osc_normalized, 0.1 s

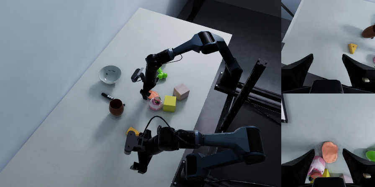R 357 -22 30, 4 5 -100, 6 -100 -4, 86. L 217 378 178, 45 15 -88, 31 -95 0, 92. Camera 37 678 1064, 27 -52 -81, -89 -46 0

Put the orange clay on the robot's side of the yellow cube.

[0.001, 0.001, -0.015, -0.006, 0.008, 0.000, -0.70, 0.000, 0.000, 0.000, 0.000, 0.000, 0.000, -0.83]
